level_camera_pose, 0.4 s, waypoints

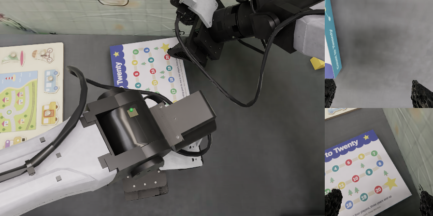R 37 498 303, -71 68 20, 32 6 94, 80. L -33 520 57, -1 100 0, 17 0 -99, 80. Camera 620, 0 96 29, 100 0 0
R509625326429568520532506594080 L492630264499600500517500401080

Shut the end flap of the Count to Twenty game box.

R509625325429568519533508594080 L491630263499600499517499401080
